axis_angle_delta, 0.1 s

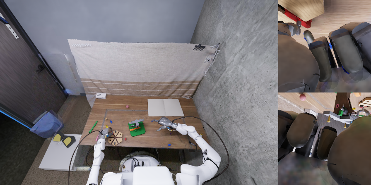R 494 -122 197, -6 72 -69, -79 -46 -41, 93, tips -25 -114 238, -29 -220 238, 4 -138 136, 28 -137 128, 36 -151 114. L 501 359 37, 21 -35 -91, 84 54 -2, 14, tips -51 156 218, -49 176 219, -24 140 124, -1 144 121, 16 150 113. Camera -42 73 1317, 67 -2 -74, -2 -100 1

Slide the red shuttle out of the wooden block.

right position: 0.0 0.0 0.0; gripper: 9.4; thumb: 0.0 -0.1 0.0; index: 0.0 0.1 0.0; middle: 0.0 0.0 0.0; ring: 0.0 0.0 0.0
left position: 0.0 -0.3 -0.1; rotation: 0.28 -0.41 0.87 0.1; gripper: 1.4
